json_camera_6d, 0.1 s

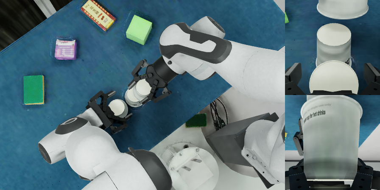R -14 -7 1326, -66 57 48, 62 78 -9, 50. L -71 31 1428, 65 -42 63, 61 79 -9, 85. Camera 1482, 0 -12 -99
{"right": {"position": [-0.014, -0.007, 1.326], "rotation": [0.426, -0.237, 0.873, 0.615, 0.783, -0.088], "gripper": 0.050}, "left": {"position": [-0.071, 0.031, 1.428], "rotation": [0.460, -0.444, -0.768, 0.606, 0.790, -0.093], "gripper": 0.085}}

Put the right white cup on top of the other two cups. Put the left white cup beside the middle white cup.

{"right": {"position": [-0.065, 0.019, 1.332], "rotation": [0.453, -0.249, 0.856, 0.609, 0.788, -0.093], "gripper": 0.050}, "left": {"position": [-0.098, 0.050, 1.388], "rotation": [0.458, -0.445, -0.770, 0.606, 0.790, -0.096], "gripper": 0.085}}
